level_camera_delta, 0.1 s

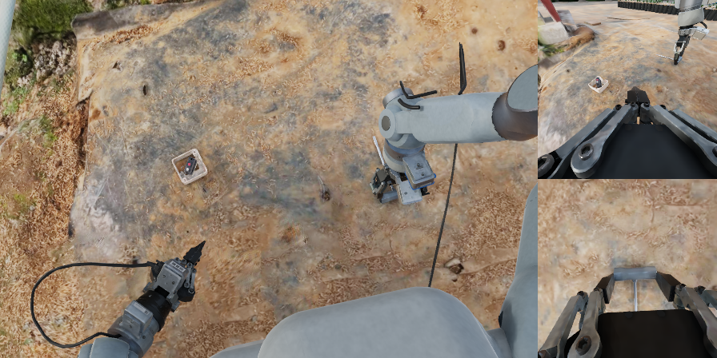R 271 1431 276, 7 97 -25, -96 0 -28, 66. L -127 1288 149, 47 48 74, 84 0 -54, 0. Camera 1447, 0 98 21, 100 0 0

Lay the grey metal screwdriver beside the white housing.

R494481503502508499487
